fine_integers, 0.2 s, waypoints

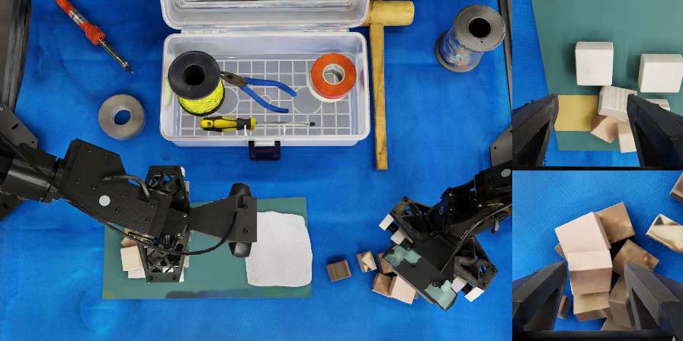R -156 -218 54, -43 21 -88, 66 74 -15, 39. L -99 135 66, 0 6 -100, -100 -3 -1, 43. Camera -159 6 785, 20 1 -98, 1 -100 -1
-15646,-21804,5380,-9926,-24549,-477,3895,-9945,13456,6602,-22279,21534,555,4289

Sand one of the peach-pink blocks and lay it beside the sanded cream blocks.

-15757,-22452,5007,-9953,-24686,-360,3838,-10127,13056,8155,-22446,21674,339,4346
